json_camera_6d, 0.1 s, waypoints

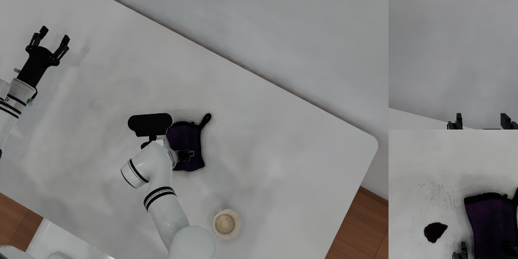R -46 66 1207, 15 -2 99, 98 -13 -15, 61. L -347 -230 1160, 44 -87 22, 88 37 -30, 62. Camera 1219, 0 -18 -98
{"right": {"position": [-0.046, 0.066, 1.207], "rotation": [-0.131, -0.991, 0.003, 0.980, -0.130, -0.149], "gripper": 0.061}, "left": {"position": [-0.347, -0.230, 1.160], "rotation": [-0.176, -0.323, -0.930, 0.880, 0.373, -0.296], "gripper": 0.062}}

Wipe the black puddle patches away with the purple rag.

{"right": {"position": [-0.046, 0.066, 1.207], "rotation": [-0.128, -0.992, 0.006, 0.981, -0.127, -0.146], "gripper": 0.062}, "left": {"position": [-0.347, -0.230, 1.160], "rotation": [-0.176, -0.323, -0.930, 0.880, 0.373, -0.296], "gripper": 0.062}}
